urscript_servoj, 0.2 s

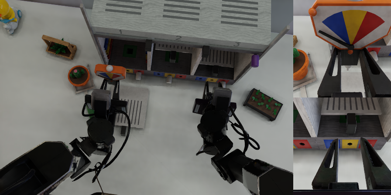R joints 40 119 -44 -50 -34 15, 413 -105 76, 94 5 -33, 5 -100 0, 31. L joints -38 112 -20 -80 40 -8, 373 176 102, 98 4 -17, 4 -100 0, 26. Camera 147 42 855, 25 4 -97, 16 -99 0
servoj([0.7038, 2.0713, -0.7719, -0.8770, -0.5944, 0.2537]) # right
rq_move(172) # right
servoj([-0.6624, 1.9537, -0.3571, -1.3892, 0.6901, -0.1447]) # left
rq_move(185) # left

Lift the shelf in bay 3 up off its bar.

servoj([0.6626, 2.1370, -0.7973, -0.9429, -0.5609, 0.2232]) # right
rq_move(171) # right
rq_move(255) # left
